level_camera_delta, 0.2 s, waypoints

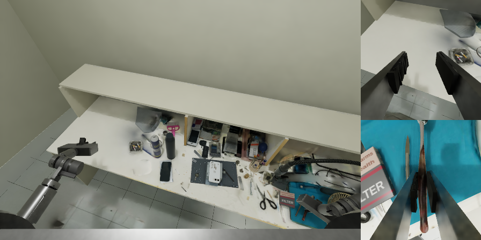R 711 1051 259, 23 94 24, 72 0 -69, 12. L -539 866 573, -2 67 74, 100 1 1, 38. Base. Camera 1114, 0 75 66, 100 0 0

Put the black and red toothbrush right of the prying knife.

R501507503500500500488 L500500500500500500499
